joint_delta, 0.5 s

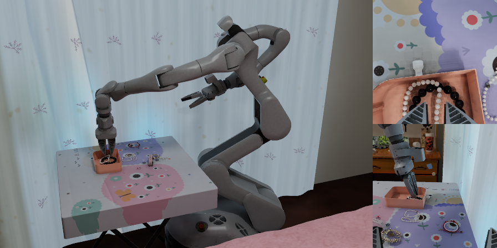R joints -156 -4 3 -152 -4 25 11, 210 -143 244, 89 29 -34, 32 -95 2, 119. L joints -26 22 96 -52 -26 31 -59, 624 92 47, 4 -26 -97, -99 -14 0, 19. Base. Camera 278 1844 844, -3 -94 -34, -100 3 0

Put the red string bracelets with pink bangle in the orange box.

L481515501462497528497505 B500500500
